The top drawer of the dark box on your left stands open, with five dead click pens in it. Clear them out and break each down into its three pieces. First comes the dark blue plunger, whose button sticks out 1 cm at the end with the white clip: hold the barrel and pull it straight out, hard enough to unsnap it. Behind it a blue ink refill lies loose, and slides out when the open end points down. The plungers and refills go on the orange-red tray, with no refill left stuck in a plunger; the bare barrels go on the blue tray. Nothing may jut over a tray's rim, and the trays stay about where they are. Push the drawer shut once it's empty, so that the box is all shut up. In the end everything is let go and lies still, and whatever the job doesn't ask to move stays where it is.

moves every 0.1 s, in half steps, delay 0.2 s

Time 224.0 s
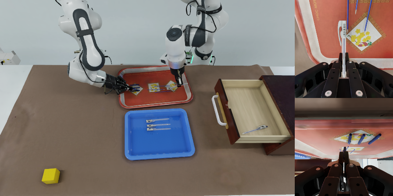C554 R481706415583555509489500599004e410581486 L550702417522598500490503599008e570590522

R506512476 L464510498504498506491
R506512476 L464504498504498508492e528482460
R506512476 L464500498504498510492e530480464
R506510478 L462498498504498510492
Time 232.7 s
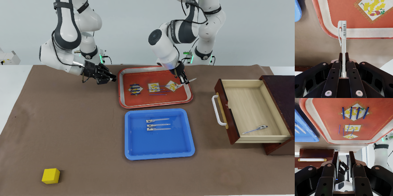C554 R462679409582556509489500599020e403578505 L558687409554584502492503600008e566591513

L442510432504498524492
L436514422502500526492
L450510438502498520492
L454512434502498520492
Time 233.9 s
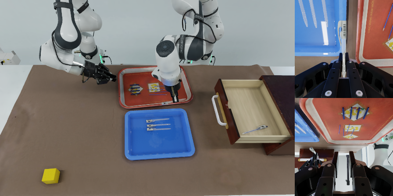C554 R462679409582556509489500599020e403578505 L539691381524597501493500600008e562597490

L455534412500500512491
L447534404500500516492
L459532420502500512492
L461538418502500514492
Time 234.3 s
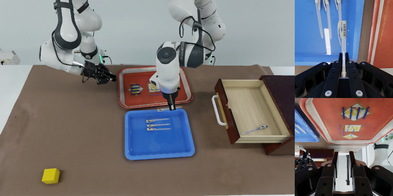C554 R462679409582556509489500599020e403578505 L533692370516599500494501600008e558602483

L455544418504500516492
L453544416504500516492
L457560420504500514492
L462570432506500512492
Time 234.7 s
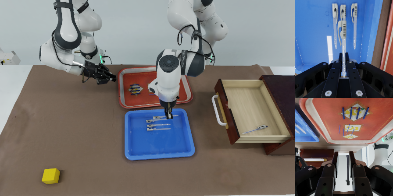C554 R462679409582556509489500599020e403578505 L528695360508600498494503600008e556608475

L468576444506500510492
L474568456506500508492
L480560466504500506492
L484554474504500506492
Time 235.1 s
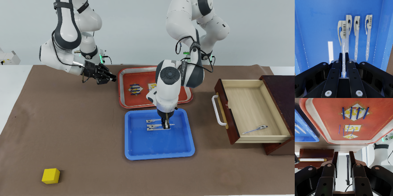C554 R462679409582556509489500599020e403578505 L524701352503600498495502600008e555615468

L488548480504500506492
L490544482504500506491
L492542482502500506492
L492542482502498506492
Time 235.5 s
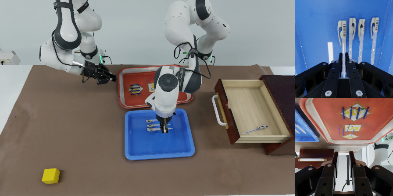C554 R462679409582556509489500599020e403578505 L522707350503600499495501600008e554619465

L492544484502498506492
L494546484504498506492
L494540486504498506492
L496534486504498506492
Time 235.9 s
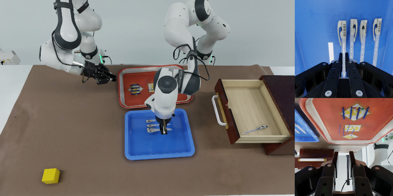C554 R462679409582556509489500599020e403578505 L522709350503600498496502600008e554620464

L496528486504498506492
L494524486504498508492
L494524486504498508492
L494524486504498506492
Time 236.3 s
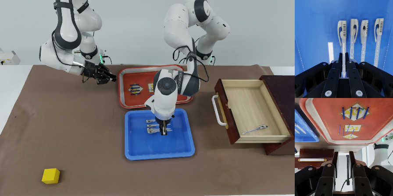C554 R462679409582556509489500599020e403578505 L522711350503600498496502600008e553621464

L494524486504498506492
L494524486504498506492
L494524486504498506492
L494524486504498506492
L494524486504498506491
L496522486
L498516490
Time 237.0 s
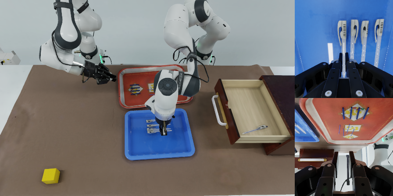C554 R462679409582556509489500599020e403578505 L522711350502600499496501600008e553621464

L496508496
L496500502
L496494506
L496492508
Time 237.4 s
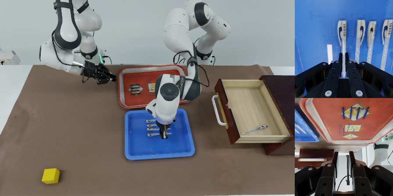C554 R462679409582556509489500599020e403578505 L522715347500600499495501600008e554624461

L498492508
L500494508
L502494506
L502494504
